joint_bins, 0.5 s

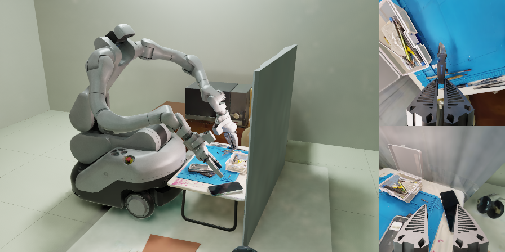R joints -36 -33 -25 -105 52 -60 -22, 609 -147 80, 62 19 -76, 32 -95 2, 90. L joints -22 38 105 -89 23 36 -62, 603 227 57, 31 23 -92, -86 49 -17, 18. Camera 968 -1615 867, -31 88 -34, 94 34 0

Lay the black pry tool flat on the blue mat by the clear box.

128 128 128 128 128 128 128 194 135 90 119 152 94 188 127 29
